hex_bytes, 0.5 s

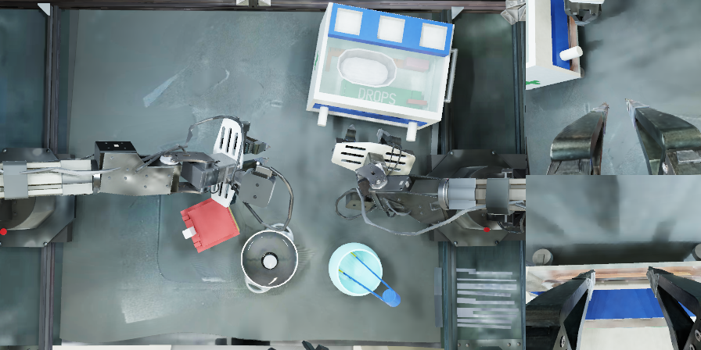R 236 804 136, 10 81 57, -98 0 18, 50. L 21 727 81, 68 71 20, -18 43 -88, 16. Camera 861, 3 100 6, 100 -3 0

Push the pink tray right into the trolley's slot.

7C77DD6EC82A8037EB218800800800800800800B90
